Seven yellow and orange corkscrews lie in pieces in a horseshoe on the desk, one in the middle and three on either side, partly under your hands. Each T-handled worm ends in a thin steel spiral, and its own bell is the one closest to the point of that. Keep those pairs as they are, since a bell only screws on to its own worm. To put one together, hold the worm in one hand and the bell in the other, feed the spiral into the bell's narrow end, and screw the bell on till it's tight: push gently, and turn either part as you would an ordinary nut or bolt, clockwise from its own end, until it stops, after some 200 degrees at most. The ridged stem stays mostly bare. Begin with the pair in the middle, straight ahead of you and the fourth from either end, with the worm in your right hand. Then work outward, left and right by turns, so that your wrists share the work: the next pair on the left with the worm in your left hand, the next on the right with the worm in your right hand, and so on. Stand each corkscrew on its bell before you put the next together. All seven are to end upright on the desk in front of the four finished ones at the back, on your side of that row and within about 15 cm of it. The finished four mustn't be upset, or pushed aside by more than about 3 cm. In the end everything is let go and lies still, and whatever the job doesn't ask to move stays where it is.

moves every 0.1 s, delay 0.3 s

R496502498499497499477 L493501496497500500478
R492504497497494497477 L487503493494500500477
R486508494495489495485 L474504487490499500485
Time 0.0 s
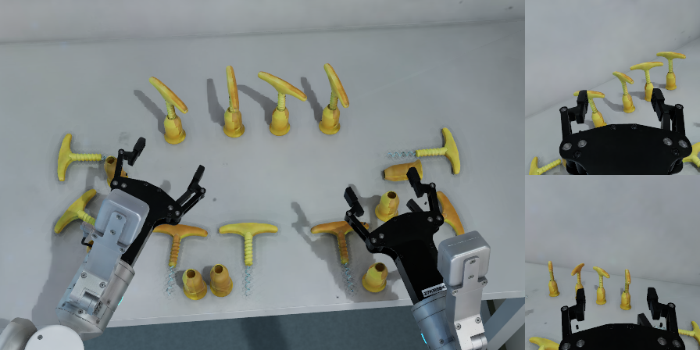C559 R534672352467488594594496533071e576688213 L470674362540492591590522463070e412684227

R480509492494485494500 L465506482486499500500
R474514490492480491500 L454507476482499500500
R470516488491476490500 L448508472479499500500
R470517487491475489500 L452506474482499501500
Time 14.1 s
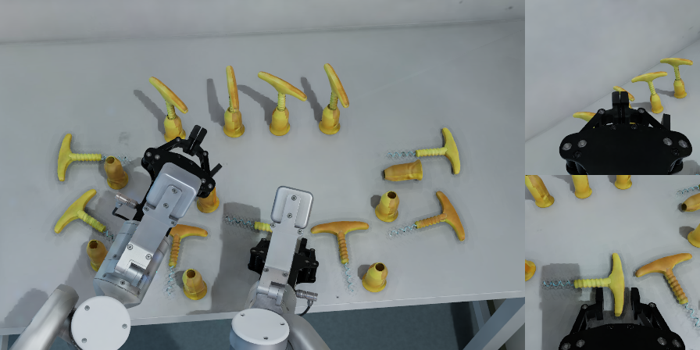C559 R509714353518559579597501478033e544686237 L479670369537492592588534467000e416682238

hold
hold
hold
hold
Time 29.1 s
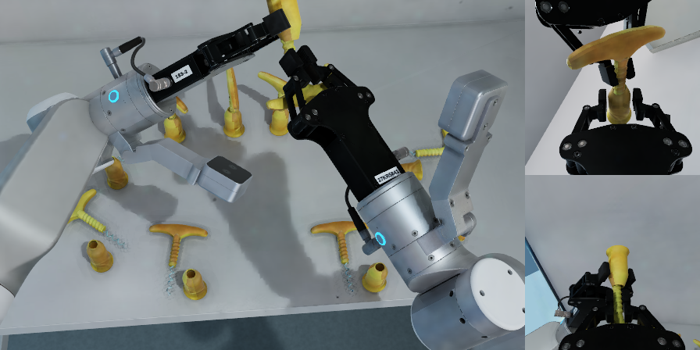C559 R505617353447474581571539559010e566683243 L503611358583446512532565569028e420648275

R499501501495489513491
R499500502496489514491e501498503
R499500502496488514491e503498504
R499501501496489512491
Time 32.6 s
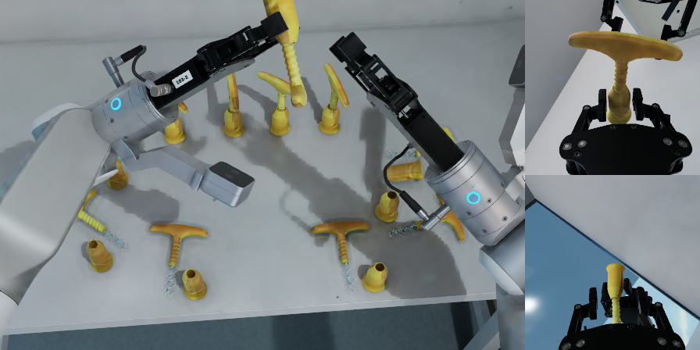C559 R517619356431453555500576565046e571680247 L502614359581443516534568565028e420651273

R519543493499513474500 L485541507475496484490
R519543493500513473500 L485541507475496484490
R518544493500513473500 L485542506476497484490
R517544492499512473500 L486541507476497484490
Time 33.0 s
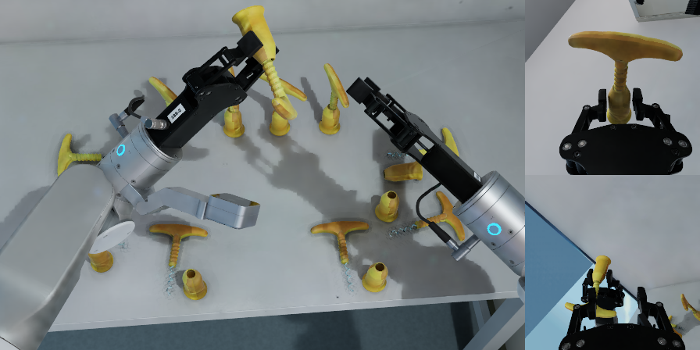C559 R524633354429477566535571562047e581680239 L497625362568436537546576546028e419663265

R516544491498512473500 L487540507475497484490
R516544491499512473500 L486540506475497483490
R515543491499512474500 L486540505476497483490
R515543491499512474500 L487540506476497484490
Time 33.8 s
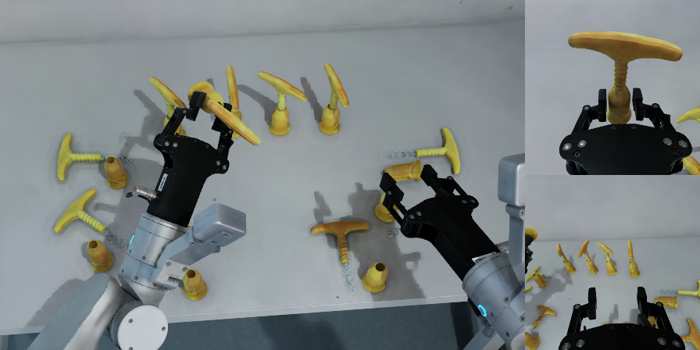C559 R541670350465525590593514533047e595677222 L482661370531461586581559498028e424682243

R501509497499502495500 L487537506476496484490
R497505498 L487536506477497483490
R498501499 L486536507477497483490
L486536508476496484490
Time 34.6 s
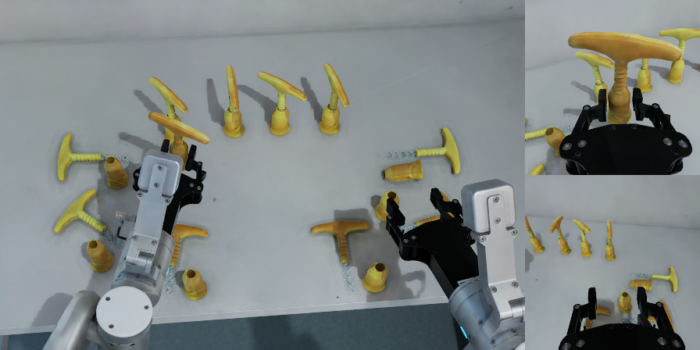C559 R544677348475531592596500526047e596677220 L470692377516515598598509483028e432686237

L503521513
L504516504
L503508501
L503502500
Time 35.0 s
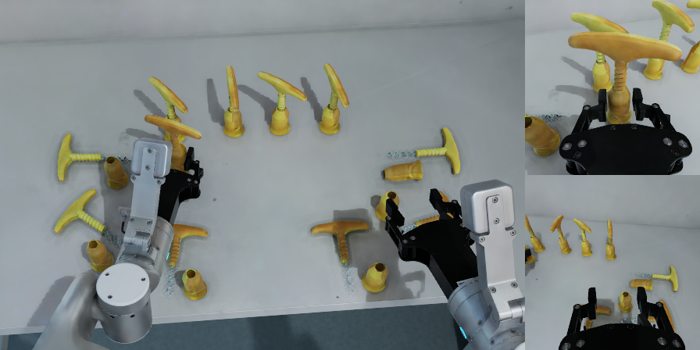C559 R544677348475531592596500527047e596677220 L469705384515524596599500485028e434684244

L503500500500501501519
L503500500500501501519
L502500500500501500516
L502500500
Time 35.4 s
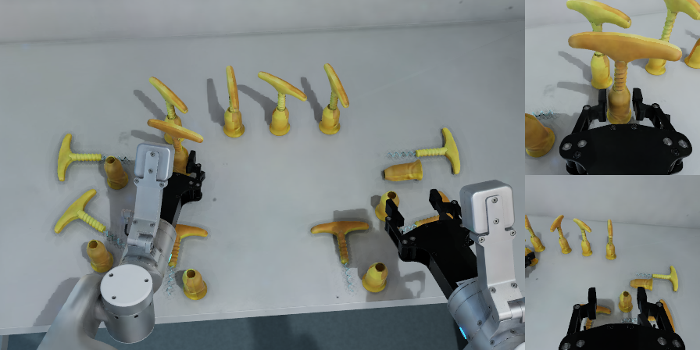C559 R544677348475531592596500527047e596677220 L469708385515524596599500485029e435683245

hold
hold
hold
hold
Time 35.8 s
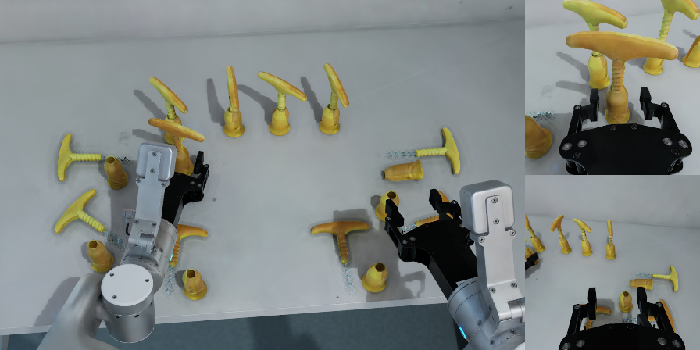C559 R544677348475531592596500527047e596677220 L470708385516524596599500484045e435683245

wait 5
R494502498500499500500 L499495494
R487504496501498500500 L498491489
R476507492501498501500 L495486479499502501493
R469509489501497501500 L494482471498504502493
R457512485502495501500 L496488474496513504495
R450515483502494501500 L500497480494521506500e455490500
R443518480502493501500 L497500485493523509500e453481511
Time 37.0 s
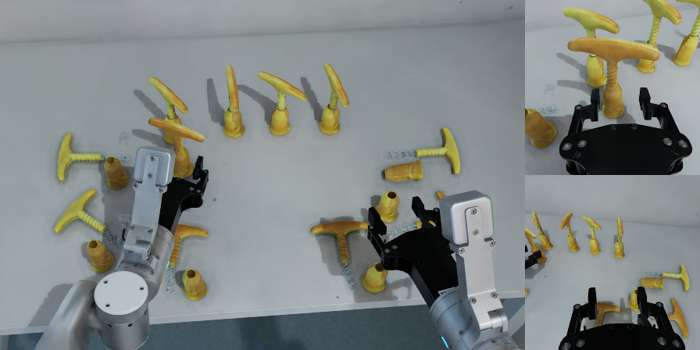C559 R537679346472530591596500529047e594679219 L470703379518526595598501481042e431684241

R444518480502494501500 L499499487493525510500
R442519479501494501500 L499499487493525509500
R442519479502494501500 L497501488492524509500
R444518480502494501500 L498501488492524509500
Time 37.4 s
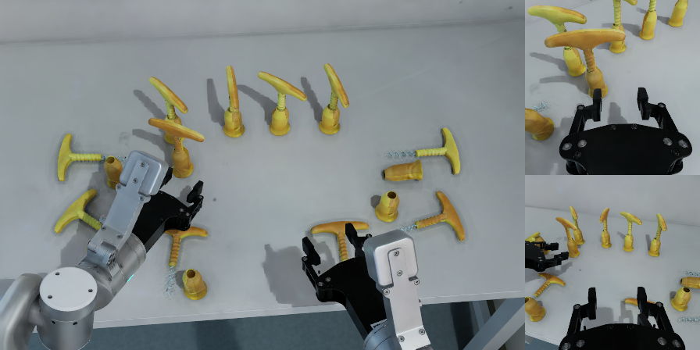C559 R516685339464526590593500537047e588682218 L472702369544537582587505451039e416681241

R446519482501494501500 L498499489493525510500
R458521491501495501500 L499499490493524509500
R469524498501497500500 L499499491493523509500
R483521504 L500499492494519507500
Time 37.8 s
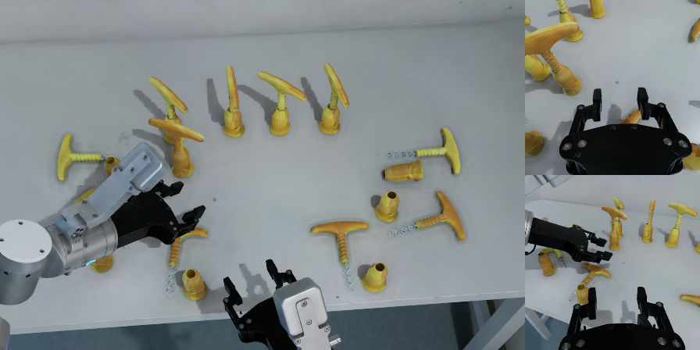C559 R493693330457524587590500545047e579686219 L474704362565552555562506421039e406669250

R491517505 L502498494495516506500
R498508505 L502499496497512504500
R500502502 L502498498498508503500
L500500499499504501500
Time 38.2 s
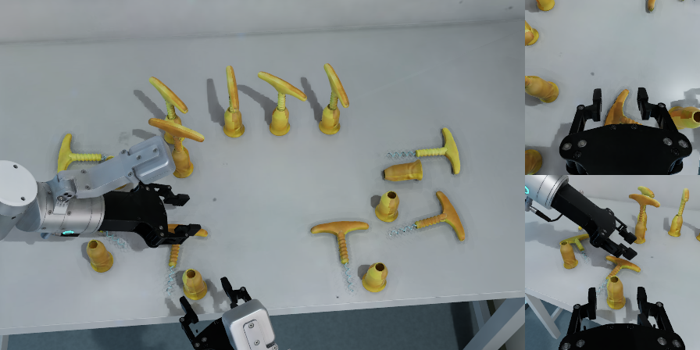C559 R481701329453523585588501548047e573688220 L474704357572564526533502406039e406658262

hold
hold
hold
hold
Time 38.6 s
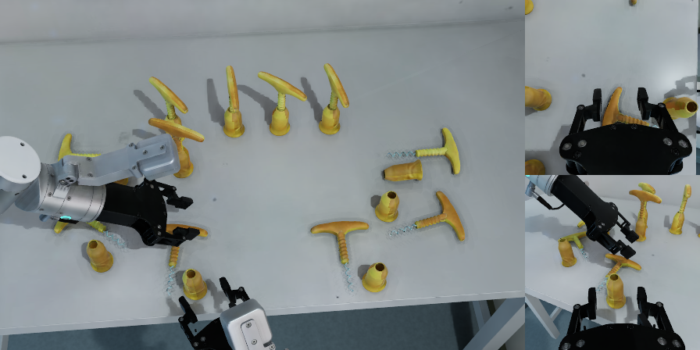C559 R481703330453523585588500548047e572688221 L474704356572567517523500403039e409654267

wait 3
R500500500
hold
R498506504
R495511508
R491515512
R489516515 Le495494501
R490512514 Le494493501
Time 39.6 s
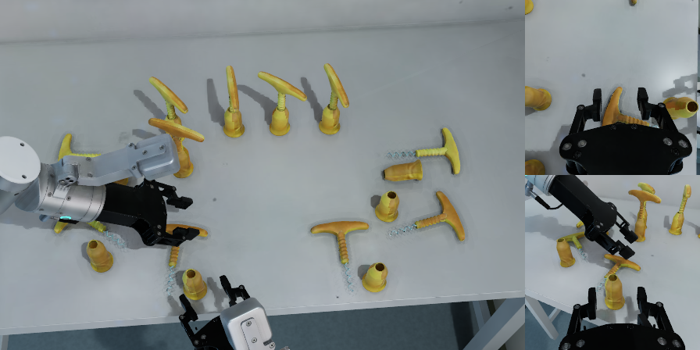C559 R481704331454522586588500548047e571688222 L474704356573567517523500403039e409654267

R491506512 L495501502
R493502506501499501460
R496500501501499501460
R498501499500500500465
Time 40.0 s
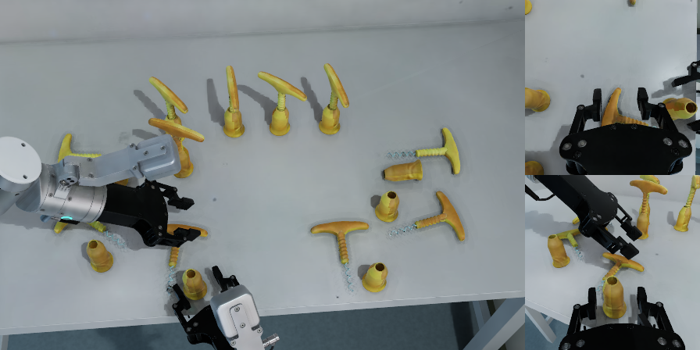C559 R478709337454523586588500548047e567689226 L474704356573567517523500403039e408652267

R498501499499500500473
R498501499499500500473
R499501499499500500473
hold
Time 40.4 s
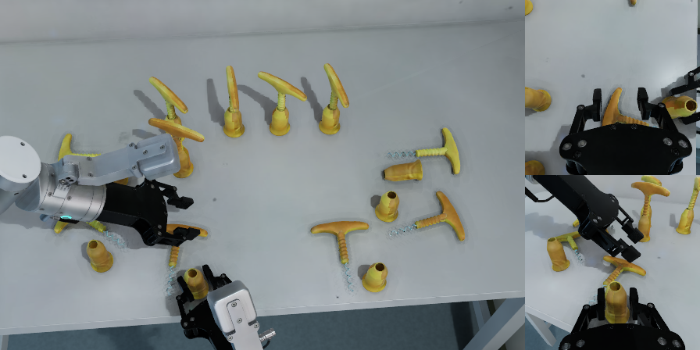C559 R477709338453521586588500548028e566689227 L474704356573566517523500403039e408652268

hold
L503506501
L505511502
R500493499 L510518501
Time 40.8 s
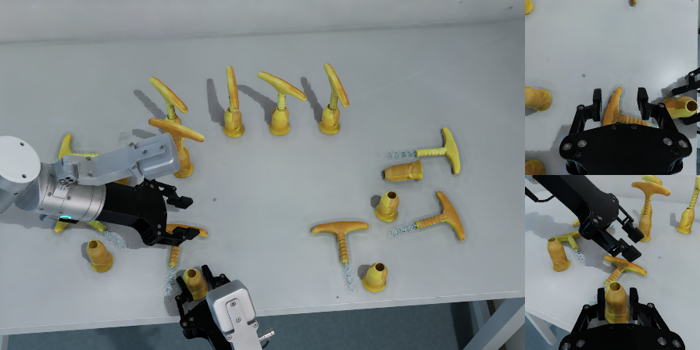C559 R477709338453522586588501548028e566689227 L474704356573567517523500403039e408652268

R500485499 L512523502
R506470501506499498490 L510522500
R512461503510499497490 L507517499
R521458505518499494490 L503512499
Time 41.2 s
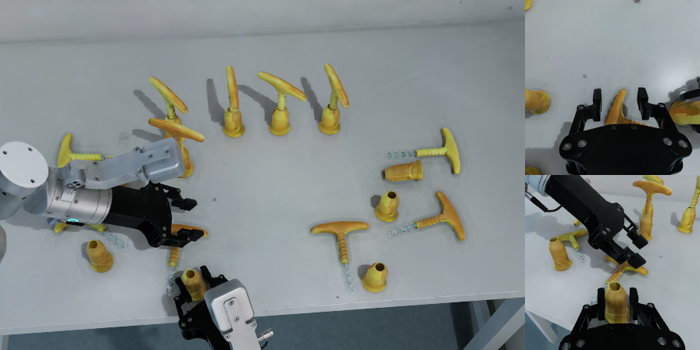C559 R476708337453523585588501548028e566688227 L476709358573566518523501403039e411653269

R528458505525499491490 L502510499e503497503
R532461505527498490490 L502506499500501500461e501496503
R531460504528497490490 L500503499500501501461
R532459505528498489490 L500502499500500500474
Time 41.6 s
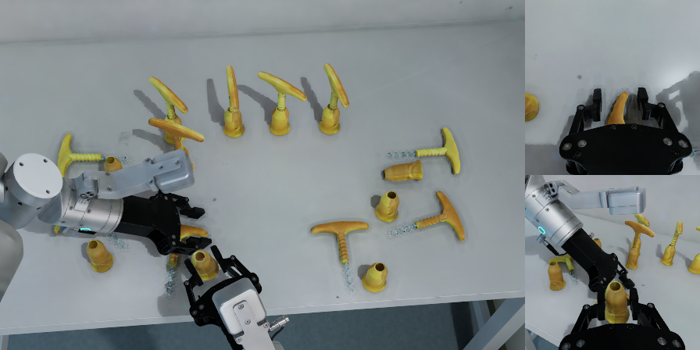C559 R482693339453509588586485548028e573687228 L478715358573566518523500403039e415654270

R532460505527498489490 L501500499500500500488
R529461505527498489490 L501500499500500500488
R528461506528499489490 L501501499500500500488
R523462505528498490490 L500493500
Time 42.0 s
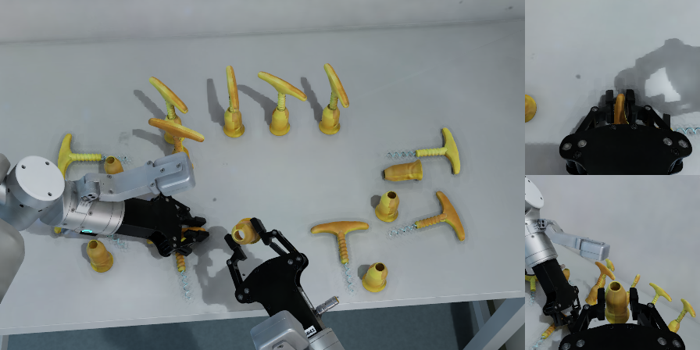C559 R495677340449481584580455539028e586681230 L478716358573566517523501403013e415653270

R520463506528498490490 L500484500
R516464506528499489490 L497472496500495500490
R513464506527499489490 L495465492500490500490
R509466506527498490490 L489475483501481500490
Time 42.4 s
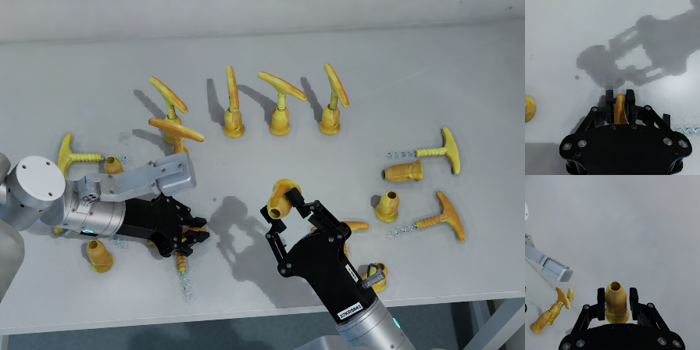C559 R504661341442457569571431517028e593675235 L478714357573567517523500403013e413653269

R506466506528498490490 L486486477501474499490
R502467506528498490490 L485494469499473499490e466520450
R501467506528498490490 L486493470499472500490e480523454
R500468506526498490490 L492494476500472500490
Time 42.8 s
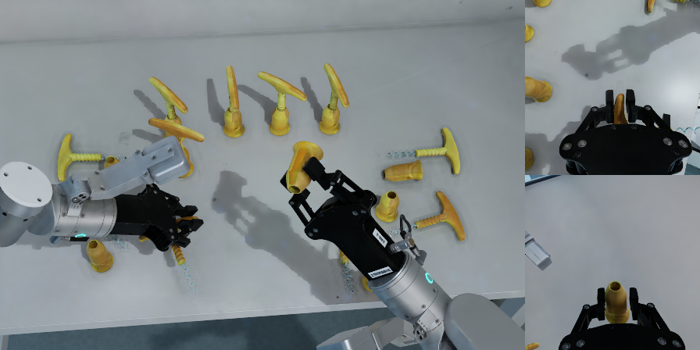C559 R508648342432443547559420488028e593671244 L475703354567566534545501410013e401656259

R499469506526498490490 L499494481500471499490
R499473505522499492490 L509497488499471498490
R499477505518499493490e488481523 L515497494499472497490
R499484503513499495490 L523499502500472496490e577537492
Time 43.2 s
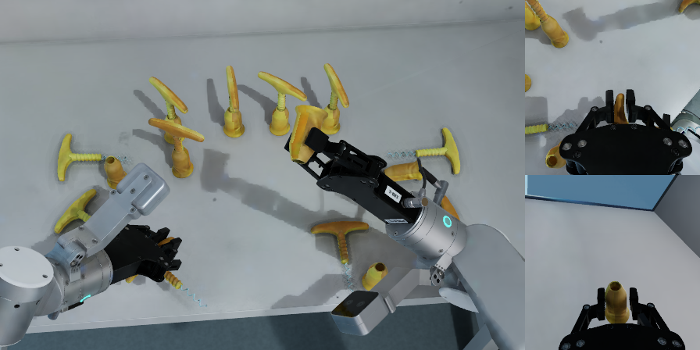C559 R508634343421441517547424454028e588663258 L468700345541567562582503443013e400670241

R501486503509499497490 L528500508500471496490e581524499
R500494502505500498490e497494506 L522501505499484498490e547510504
R499497501e498498502 L517500499499498497490e510500504
Re500500500 L500498501e491497505
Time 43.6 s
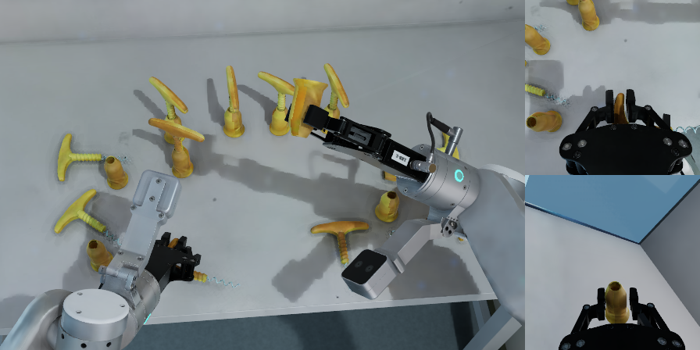C559 R508627344417445504542432440028e585657265 L471700347509566574599503485013e421684236

Re500500500 L498499501e490496505
L509499509500487501490
Re500500500 L510500509500487501490e526499510
Re500500500 L518499501500498497490e503496510
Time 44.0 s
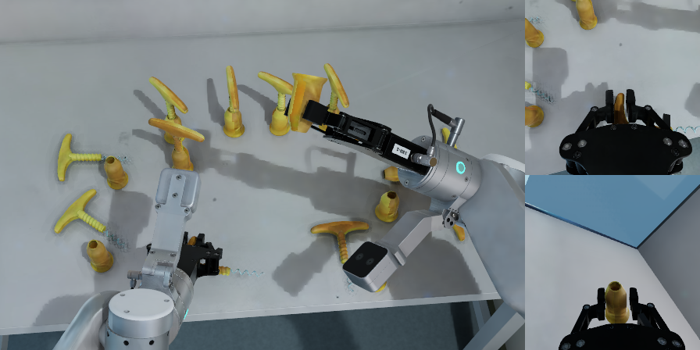C559 R507627345417445504542433439028e584656266 L476700347510567574599499487013e429686237

Re500500500 L498499501e486496507
Re500500500 Le488496507
Re500500500 Le488495507
Re500500500 Le488495508
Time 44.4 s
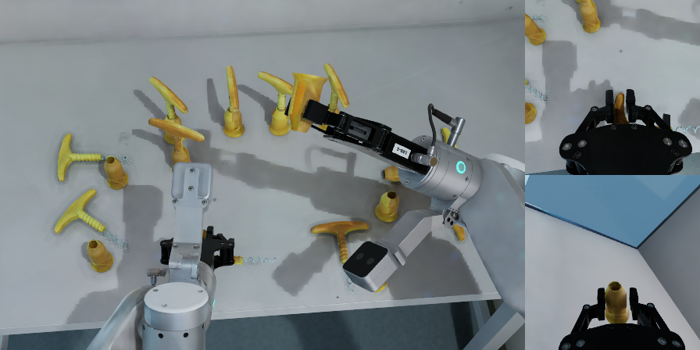C559 R507627345416445504541433439028e584656266 L478700349501567575600500498013e434685240

L510501509500487500490
Re499500500 L510502509500487500490e524495514
Re499500500 L516501500499498498490e504494511
Re499500500 Le488494509
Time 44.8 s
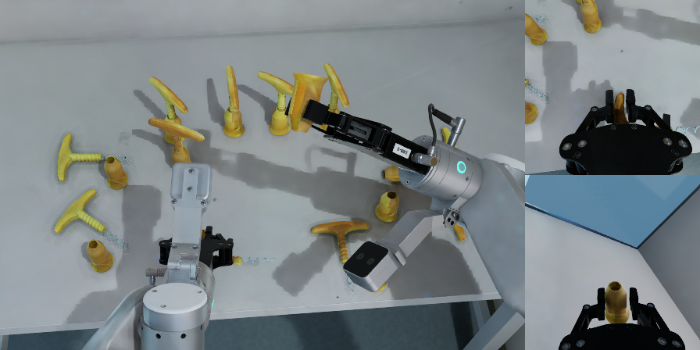C559 R507627345416445504541433439028e584656266 L477700350497566575600501503013e431684243

L504509512499490500490
Re499500500 L505509512499490500490e513491516
Re499500500 L508504503e499492512
Re499500500 L498501500e488494509
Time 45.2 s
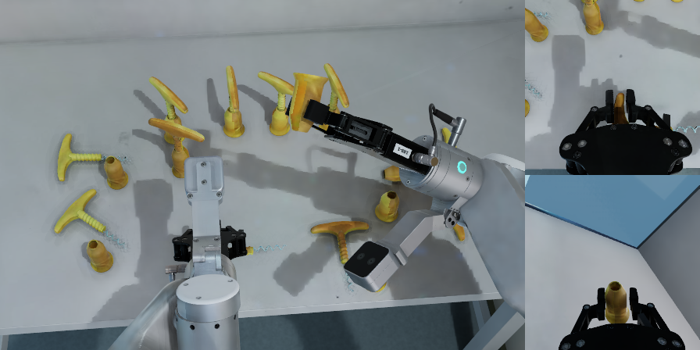C559 R508627345416445504541432439028e584656266 L480701352491566574599500512013e436682246

Re499500500 L496502500e486494509
L503510511500489501490
L500522520500489501490
L504528519
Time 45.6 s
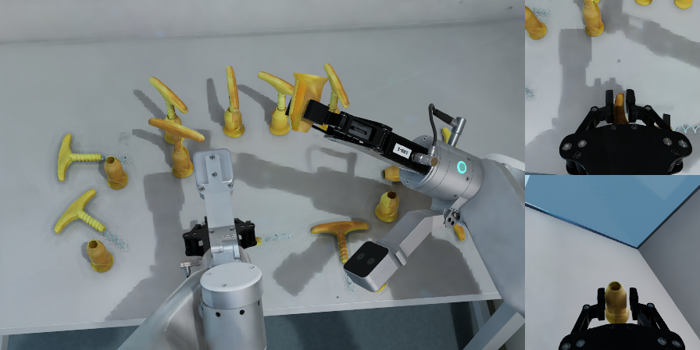C559 R508627345416445504541432439028e584656266 L483702354488567573599499517013e439679251

L494524512
L495518504
L497509501
L497504500
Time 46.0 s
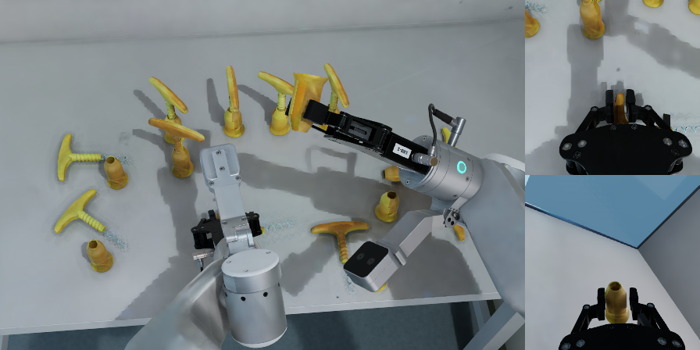C559 R508627345416445504541433439028e584656266 L483711361480566572597500526013e442677255

L497502500500499499526
L498502500500499499526
L498501500499499500521
L499500500499500500506
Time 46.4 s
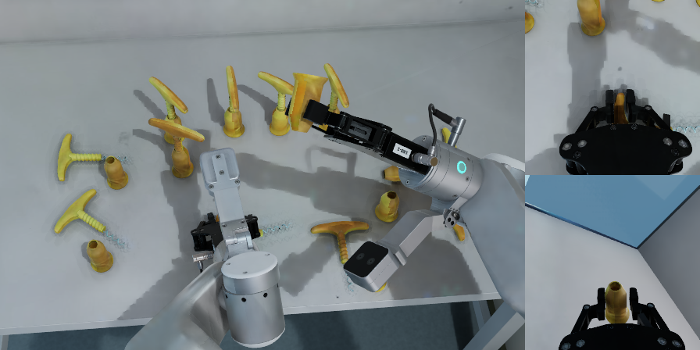C559 R508627345416445504541433439028e584656266 L483713362481566572597500526017e442677255

hold
hold
hold
hold
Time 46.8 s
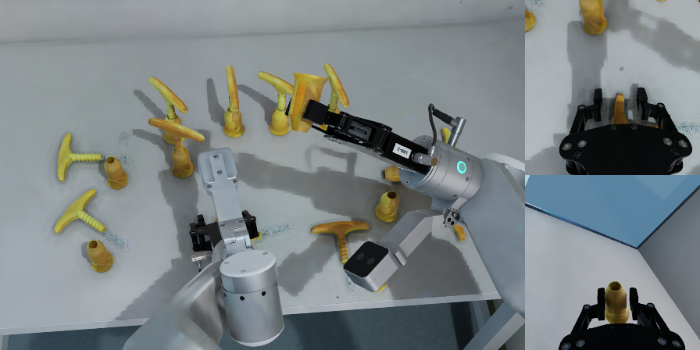C559 R508627345416445504541433439028e584656266 L482714362480567572596500526038e441676255

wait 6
L500493498
L501485497
L502478496501504500490
L503475495502509499490
L501485496503518498493
L501497497504525498500
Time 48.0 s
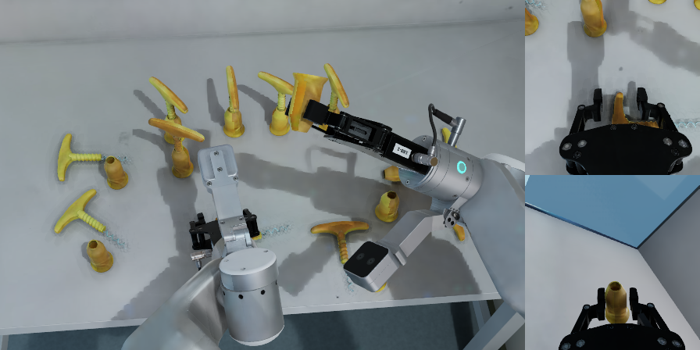C559 R508627345416445504541433439028e584656266 L483710361482567572597500524037e440676255

L496503496504526499500
L497503496505527499500
L496501498505527499500
L496501498505527500500
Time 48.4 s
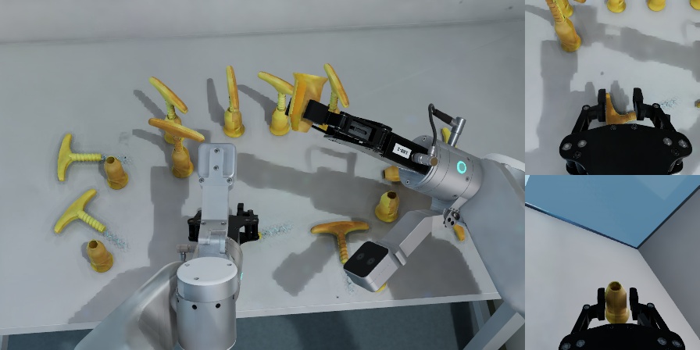C559 R508627345416445504541433439028e584656266 L487704359507564577600496494029e426676254

L496499499505527499500
L496501499505527499500
L495502501505527500500
L496502500505527500500
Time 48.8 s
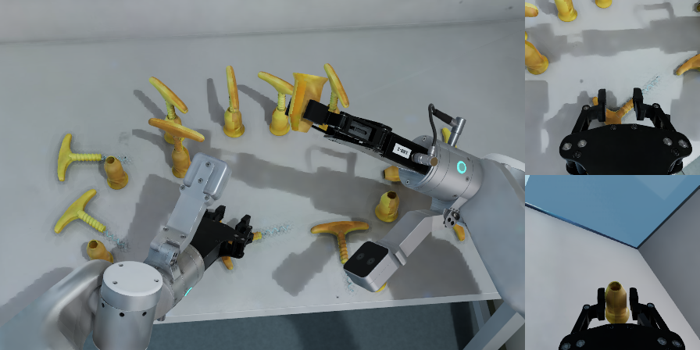C559 R508627345416445504541433439028e584656266 L489704357542557570588493453029e407668253

L497501501505526499500
L498502501505526499500
L500501501504522499500
L501500501503518499500
